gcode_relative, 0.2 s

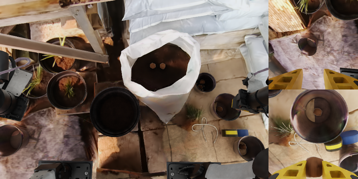R 255 -430 203, -9 3 -100, -27 -96 0, 16. L 230 334 390, 7 40 -92, -25 -88 -40, 25. Camera 166 -21 881, 22 1 -97, 1 -100 -1

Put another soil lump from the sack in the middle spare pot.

T1 G91 G1 X-1.7 Y-2.4 Z-48.0 A0.4 B0.0 C-0.4 S12.4
T2 G91 G1 X0.0 Y0.0 Z0.0 A0.0 B0.0 C0.0 S26.1
